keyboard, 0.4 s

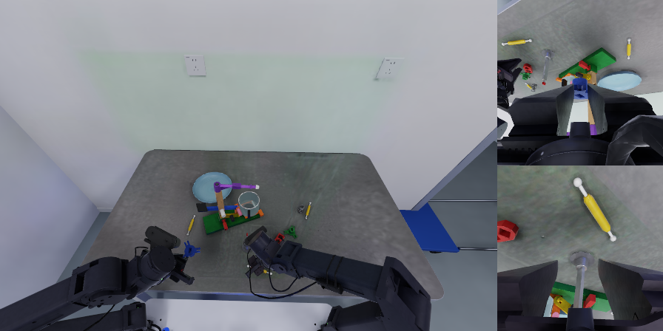R 44 773 291, -22 89 40, -77 9 -63, 42. L -195 630 231, 30 77 57, -89 1 46, 14. Camera 849, 0 71 70, 100 0 0

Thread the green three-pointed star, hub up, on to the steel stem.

R> d33 f9 w15 k4 q15 l5 L> x14
